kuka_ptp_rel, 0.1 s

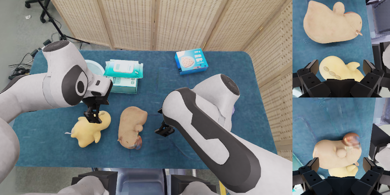R joints 12 -25 7 -161 46 130 42, 304 -51 208, -12 49 -86, -97 14 21, 85. L joints 1 -18 -5 -151 -14 117 56, 332 185 209, -27 -18 -95, -96 14 24, 85. Camera 155 -3 853, 37 1 -93, 5 -100 0

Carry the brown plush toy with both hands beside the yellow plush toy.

END
